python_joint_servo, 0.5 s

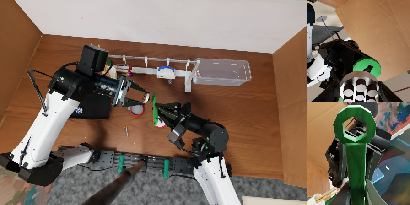R joints 20 41 29 39 -55 -36, 171 -46 404, 23 94 25, 44 -33 84, 13. L joints -22 78 89 -64 66 -100, 206 3 398, -9 -94 -33, 84 -25 48, 36. Camera 17 -44 871, 34 2 -94, 10 -100 1
right.servo_j([0.355, 0.712, 0.507, 0.686, -0.964, -0.628])
right.gripper.move(0.013)
left.servo_j([-0.379, 1.363, 1.550, -1.123, 1.151, -1.748])
left.gripper.move(0.036)

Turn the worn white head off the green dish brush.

right.servo_j([0.355, 0.712, 0.507, 0.686, -0.961, -0.636])
right.gripper.move(0.000)
left.servo_j([-0.370, 1.387, 1.595, -1.147, 1.150, -1.713])
left.gripper.move(0.000)
